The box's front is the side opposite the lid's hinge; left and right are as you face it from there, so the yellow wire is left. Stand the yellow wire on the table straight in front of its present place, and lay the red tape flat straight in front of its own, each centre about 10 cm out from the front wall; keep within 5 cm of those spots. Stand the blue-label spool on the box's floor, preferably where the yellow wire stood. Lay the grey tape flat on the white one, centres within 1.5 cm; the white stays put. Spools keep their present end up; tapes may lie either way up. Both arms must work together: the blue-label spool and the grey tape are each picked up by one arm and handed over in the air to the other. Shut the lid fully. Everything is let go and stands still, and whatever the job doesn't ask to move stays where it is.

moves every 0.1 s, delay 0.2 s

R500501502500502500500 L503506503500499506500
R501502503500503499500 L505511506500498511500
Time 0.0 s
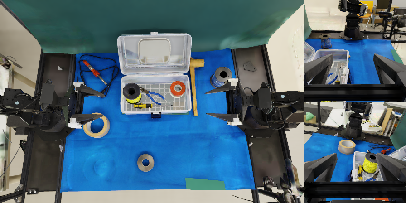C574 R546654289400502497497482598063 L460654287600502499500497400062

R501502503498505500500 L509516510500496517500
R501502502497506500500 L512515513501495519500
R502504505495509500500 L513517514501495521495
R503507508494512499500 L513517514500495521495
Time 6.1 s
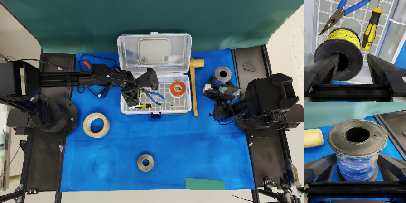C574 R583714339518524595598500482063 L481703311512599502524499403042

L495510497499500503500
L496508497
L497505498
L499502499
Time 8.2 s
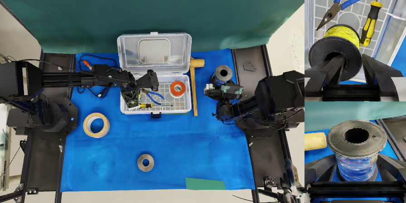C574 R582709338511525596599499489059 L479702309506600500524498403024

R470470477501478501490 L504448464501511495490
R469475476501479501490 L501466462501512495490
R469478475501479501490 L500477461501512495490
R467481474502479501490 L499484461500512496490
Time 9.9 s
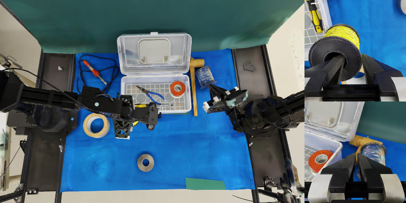C574 R561690320458524587590498544000 L477686279505600498491498400024

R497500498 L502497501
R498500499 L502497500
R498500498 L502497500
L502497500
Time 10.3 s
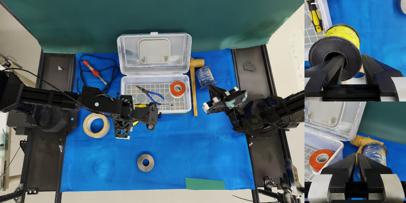C574 R561690320457524587589497545000 L477686279505600498491498400024

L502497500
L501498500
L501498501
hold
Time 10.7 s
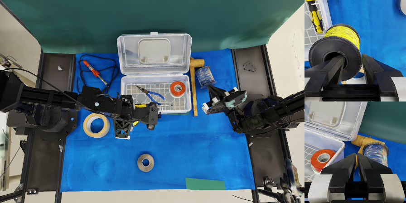C574 R560690320457524587589497545000 L478685279505600498491498400024

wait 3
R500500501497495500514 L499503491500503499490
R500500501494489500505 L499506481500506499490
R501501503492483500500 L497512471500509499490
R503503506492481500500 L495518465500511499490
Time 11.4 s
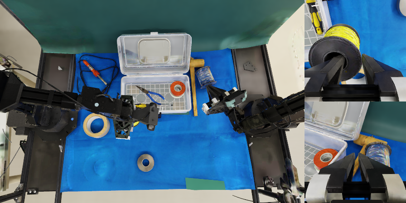C574 R559690319453526584587500549005 L478685278507600498490498401024

R504504506491480500506 L494524465500511500490
R504504505491480499506 L494529466500511501490
R504505504491482499506 L494538478501507502490
R504505503492483499500 L494544489501504502490
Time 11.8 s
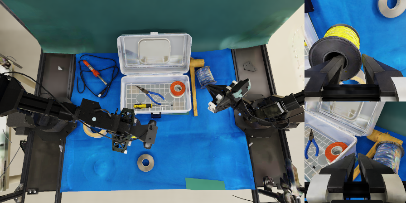C574 R559690319435535567574508567003 L479688266511599496477499403024

R503506502493485498500 L494544497
R504506502494488498500 L495543502
R504507501495490497500 L495532502
R504508501496492496500 L494524502
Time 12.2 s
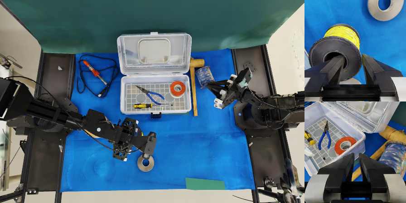C574 R559690320422540549559518579006 L479699261511599495471499404024

R504509503496495493505 L494515502
R504508505496497491505 L493512502
R504506511493502488510 L493510503
R504504515490506487508 L493510503
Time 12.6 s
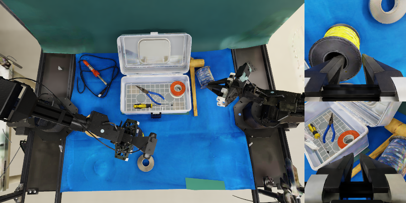C574 R560692320420545540554523581008 L479704261512599495471499404024

R504503515491508488507 L493510502
R503502511494508490500 L493510503
R501501509499508490500 L495507502
R500501508503507489500 L497505501
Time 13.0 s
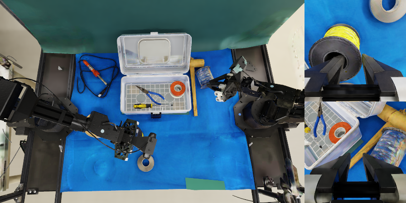C574 R562694324431561538563525574019 L478705261511599496471499404024

R501501510504509486508 L498502501
R502500514503511483508
R503501516498511482511
R504503517493511483508
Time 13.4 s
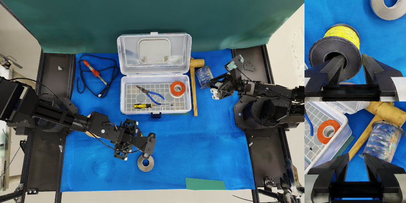C574 R563696326445571544574518564025 L477707261509600496471499404024

R504504515486508488510
R504503515481506492507
R504503515478506496510
R503503514476507497507
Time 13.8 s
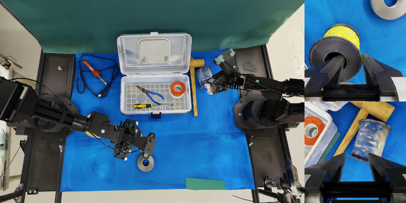C574 R564698330464584540582508557037 L477707261509600496471499404024

R502503512476507498509
R501501512476507498507
R501501511478507499516
R501500510481506499513
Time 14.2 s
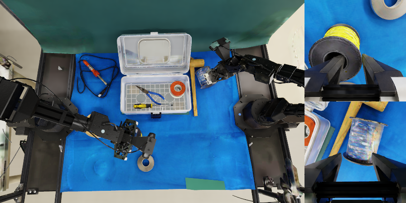C574 R566700335472594518586516548049 L477707261509600496471499404024

R500499508485505499507
R500499508487504499500
R501499508487505499500
R501499508487505500500
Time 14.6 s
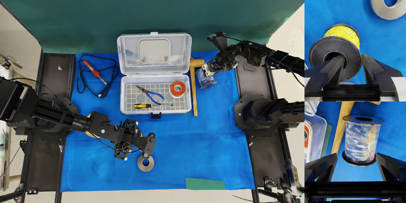C574 R567701337476597498590523538062 L477707261509600496471499404024

R501498507490504500500
R500498506492503500500
R499496505496501501500
R499496503
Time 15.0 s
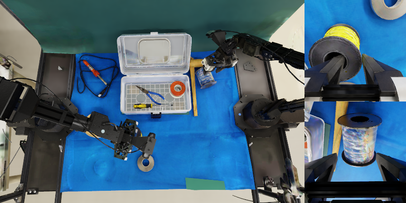C574 R567702339479597485592525530062 L477707261509600496472499404024

R499496502
R499496502
R499496502
R499497502
